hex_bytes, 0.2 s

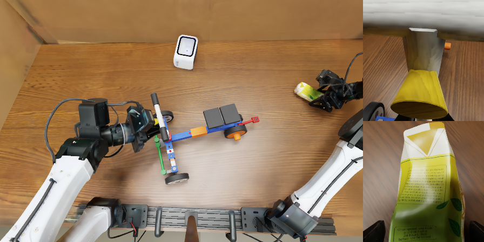R 502 719 390, -40 87 30, 62 1 78, 75. L -89 549 209, 85 42 32, 36 0 -93, 14. Camera 748, -4 92 38, 100 5 0

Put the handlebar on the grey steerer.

7FF7FB807800800800568800800800800800800FFF
